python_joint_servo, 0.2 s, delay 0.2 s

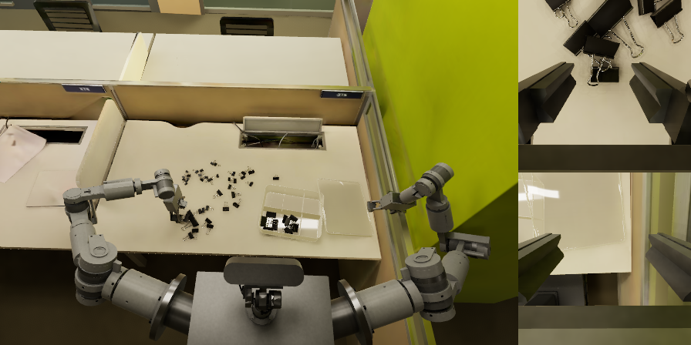R joints 128 -43 -79 -114 65 134 43, 402 -478 272, 24 3 -97, -4 -100 -4, 74. L joints 32 45 -14 -98 -69 76 28, 447 394 74, 0 0 -100, -99 11 0, 53. Camera -178 8 1437, 54 1 -84, 4 -100 1
right.servo_j([2.241, -0.749, -1.371, -1.995, 1.142, 2.346, 0.746])
right.gripper.move(0.074)
left.servo_j([0.560, 0.787, -0.248, -1.704, -1.213, 1.327, 0.482])
left.gripper.move(0.053)

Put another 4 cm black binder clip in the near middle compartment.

left.servo_j([0.571, 0.802, -0.237, -1.679, -1.202, 1.313, 0.486])
left.gripper.move(0.054)
